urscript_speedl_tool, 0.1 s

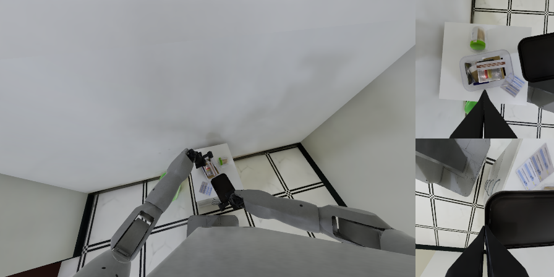R 164 938 104, -3 100 6, -46 -7 88, 2. L -23 878 346, 40 91 12, 28 0 -96, 0. Base. Camera 1074, 0 84 54, 100 0 0

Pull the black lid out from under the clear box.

speedl(in_tool([-0.008, -0.003, 0.018, 0.06, 0.00, -0.01]), a=5) # right
rq_move(255) # right
speedl(in_tool([0.000, 0.000, 0.000, 0.00, 0.00, 0.00]), a=5) # left
rq_move(255) # left
set_base([0.000, 0.000, 0.00])
